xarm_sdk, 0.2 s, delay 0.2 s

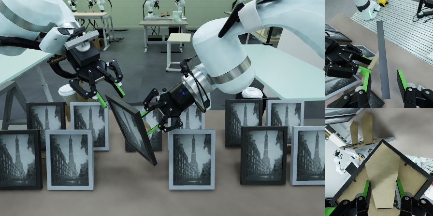R 375 97 219, -27 79 -55, -53 -60 -60, 49. L 370 179 312, -45 -58 -68, -66 73 -19, 53. Camera -68 47 565, 84 0 -54, 0 -100 0
right.set_servo_cartesian([375.3, 97.4, 219.2, -132.4, 35.5, -9.2])
right.set_gripper_position(465)
left.set_servo_cartesian([369.6, 179.3, 311.8, -164.3, -45.4, -149.4])
left.set_gripper_position(499)

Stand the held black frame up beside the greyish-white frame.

right.set_servo_cartesian([375.0, 97.1, 219.3, -132.4, 35.6, -9.2])
right.set_gripper_position(88)
left.set_servo_cartesian([366.6, 176.9, 308.8, -164.7, -44.9, -148.9])
left.set_gripper_position(4)
